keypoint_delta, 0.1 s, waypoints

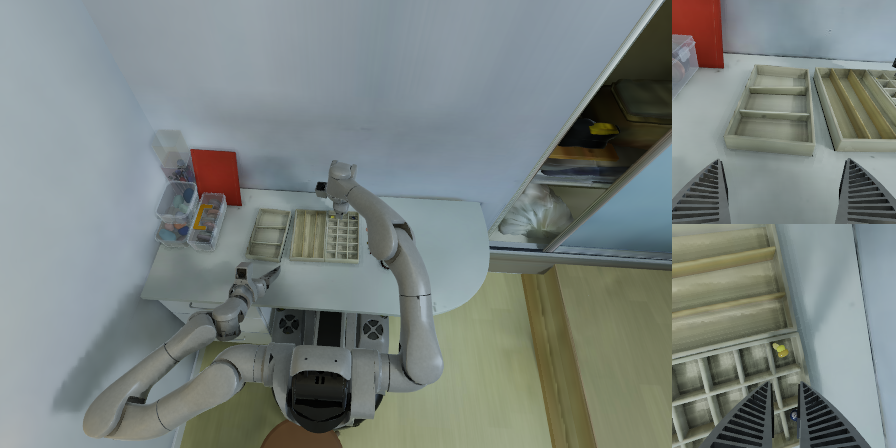R 35 1163 808, 2 98 21, 27 -20 94, 25. L -255 1152 557, 9 63 77, 100 -7 -6, 119. Camera 1220, 1 84 55, 100 -1 0

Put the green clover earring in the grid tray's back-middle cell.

R620500455470496462523514440
